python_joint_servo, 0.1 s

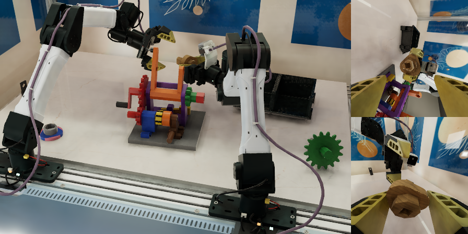R joints 17 131 68 68 -44 1, 487 -22 139, 47 88 5, 88 -47 4, 64. L joints -11 137 118 -38 66 -40, 499 52 162, 4 -94 -34, 12 -34 93, 88. Camera -816 -344 756, 82 23 -52, 27 -96 0
right.servo_j([0.305, 2.292, 1.189, 1.181, -0.762, 0.011])
right.gripper.move(0.064)
left.servo_j([-0.191, 2.394, 2.065, -0.672, 1.160, -0.705])
left.gripper.move(0.088)

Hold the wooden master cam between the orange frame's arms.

right.servo_j([0.308, 2.267, 1.207, 1.096, -0.758, 0.063])
right.gripper.move(0.023)
left.servo_j([-0.198, 2.322, 2.095, -0.722, 1.110, -0.484])
